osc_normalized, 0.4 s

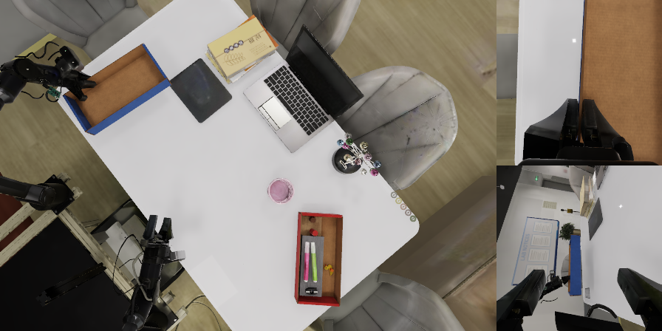R 269 -39 158, 73 67 -14, -1 -19 -98, 85. L 357 482 105, 42 -8 -90, -10 -99 5, 2. Camera 533 -142 1063, 6 7 -100, 77 -64 0

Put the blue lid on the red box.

[0.000, 0.000, 0.000, 0.000, 0.000, 0.000, -0.90, 0.080, -0.269, 0.047, -0.024, -0.003, -0.041, 1.00]
